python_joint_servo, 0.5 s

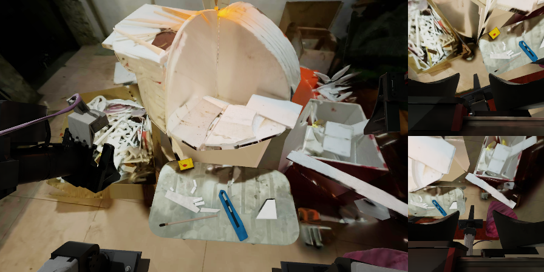R joints -11 85 111 -87 -4 -10, 276 -357 320, 49 -2 -87, -1 -100 2, 87. L joints -2 53 61 -63 14 15, 205 269 214, 54 -26 -80, -38 -92 5, 76. Camera 36 1 628, 56 6 -83, 6 -100 -3
right.servo_j([-0.193, 1.490, 1.942, -1.519, -0.075, -0.174])
right.gripper.move(0.087)
left.servo_j([-0.042, 0.934, 1.073, -1.105, 0.242, 0.254])
left.gripper.move(0.076)

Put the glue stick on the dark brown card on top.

left.servo_j([-0.140, 0.763, 0.662, -0.906, 0.750, 0.659])
left.gripper.move(0.047)
